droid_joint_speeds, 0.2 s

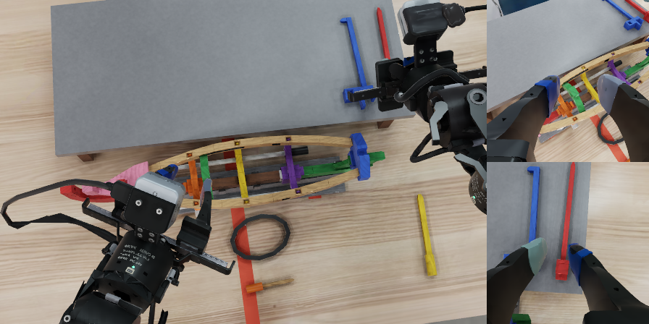R joints 32 35 -36 71 46 -13 -34, 421 -223 136, 63 2 -77, 6 -100 3, 22. L joints 12 -28 24 119 -18 4 23, 284 55 212, 79 -45 -42, -50 -87 0, 34. Camera 130 14 824, 26 -3 -97, -12 -99 0

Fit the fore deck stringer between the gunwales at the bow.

[0.12, -0.14, 0.01, -0.29, 0.01, -0.03, 0.00, 0.79, 0.00, 0.00, 0.00, 0.00, 0.00, 0.00, 0.00, 0.65]
